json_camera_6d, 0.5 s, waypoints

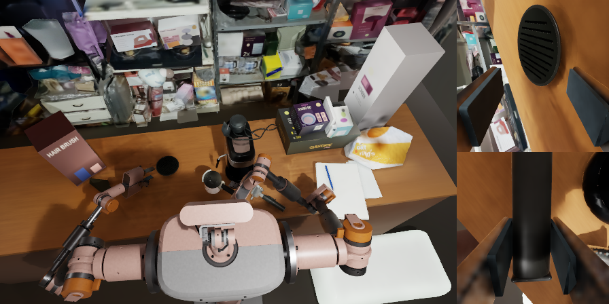R 36 195 1252, -25 36 90, 51 -74 44, 25. L -392 107 1379, 52 -31 79, -30 81 51, 49. Camera 1301, -1 -52 -85
{"right": {"position": [0.036, 0.195, 1.252], "rotation": [-0.821, -0.571, -0.003, 0.512, -0.738, 0.440], "gripper": 0.025}, "left": {"position": [-0.392, 0.107, 1.379], "rotation": [0.801, 0.503, -0.325, -0.297, 0.806, 0.512], "gripper": 0.049}}

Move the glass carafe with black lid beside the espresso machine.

{"right": {"position": [-0.061, 0.175, 1.302], "rotation": [-0.601, -0.789, 0.127, 0.778, -0.542, 0.316], "gripper": 0.000}, "left": {"position": [-0.391, 0.109, 1.380], "rotation": [0.802, 0.503, -0.321, -0.298, 0.804, 0.515], "gripper": 0.047}}
